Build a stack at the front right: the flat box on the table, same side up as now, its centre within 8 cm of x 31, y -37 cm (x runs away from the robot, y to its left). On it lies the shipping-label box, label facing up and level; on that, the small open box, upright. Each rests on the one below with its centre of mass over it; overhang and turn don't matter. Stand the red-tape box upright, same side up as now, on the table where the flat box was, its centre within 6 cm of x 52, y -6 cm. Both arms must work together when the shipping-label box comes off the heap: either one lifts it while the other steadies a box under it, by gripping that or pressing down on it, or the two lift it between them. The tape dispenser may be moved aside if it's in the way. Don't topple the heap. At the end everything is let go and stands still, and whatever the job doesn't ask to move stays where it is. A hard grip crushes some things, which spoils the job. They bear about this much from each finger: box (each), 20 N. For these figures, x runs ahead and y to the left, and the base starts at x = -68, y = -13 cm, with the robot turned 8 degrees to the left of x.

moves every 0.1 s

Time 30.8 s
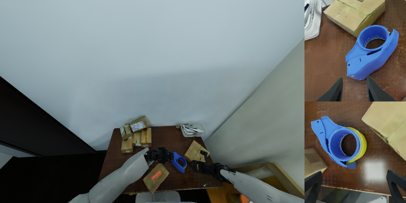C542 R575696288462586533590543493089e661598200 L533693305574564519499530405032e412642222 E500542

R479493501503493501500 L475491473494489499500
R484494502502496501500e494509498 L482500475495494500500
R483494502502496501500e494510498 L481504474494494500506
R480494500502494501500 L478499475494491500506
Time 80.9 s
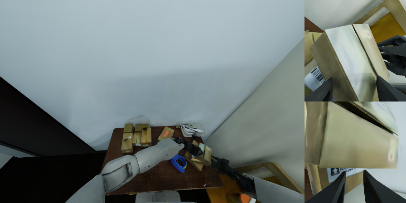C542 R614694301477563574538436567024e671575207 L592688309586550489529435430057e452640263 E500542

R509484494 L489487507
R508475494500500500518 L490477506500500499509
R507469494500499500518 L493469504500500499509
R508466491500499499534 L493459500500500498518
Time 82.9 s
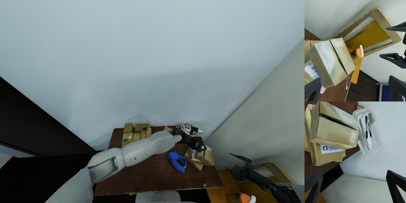C542 R623665289476564573537436567089e673531223 L583659309586550489529434430089e437633271 E500542

hold
hold
hold
hold
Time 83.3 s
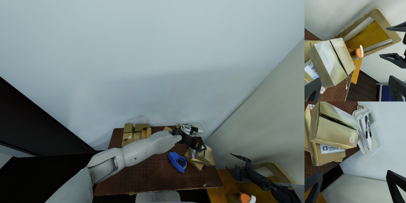C542 R623665289476564573537436567089e673531223 L583659309586549489529434430089e437633271 E500542

hold
hold
hold
hold
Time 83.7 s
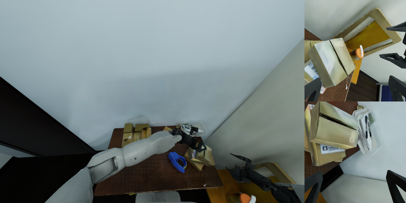C542 R623665289476564573537436567089e673531223 L583659309586549489529434430089e437633271 E500542

done
